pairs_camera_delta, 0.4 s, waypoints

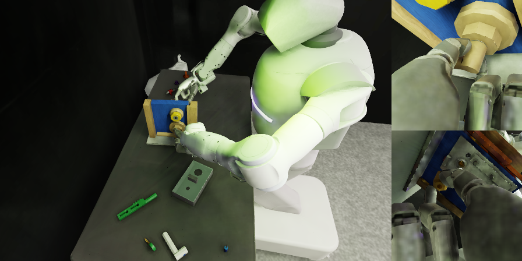R -63 -133 1173, -7 99 -15, 97 3 -24, 14, tips -47 -80 195, -46 -102 195, -29 -73 101, -9 -76 96, 11 -84 87. L -90 9 1030, -32 -59 74, 15 74 66, 16, tips -42 84 192, -44 113 194, -23 80 98, -2 81 92, 15 86 84. Camera 826, 0 -70 -72

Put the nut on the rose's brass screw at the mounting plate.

R: position x=-30 y=+35 z=-36 rotation rx=-11.8 ry=-1.3 rz=-0.1 grip=-14 thumb thumb_x=+0 thumb_y=+0 thumb_z=+0 index index_x=+0 index_y=+1 index_z=+0 | L: position x=+0 y=+0 z=+0 grip=-16 thumb thumb_x=+0 thumb_y=+0 thumb_z=+0 index index_x=+0 index_y=-1 index_z=+0 middle middle_x=+0 middle_y=+0 middle_z=+0
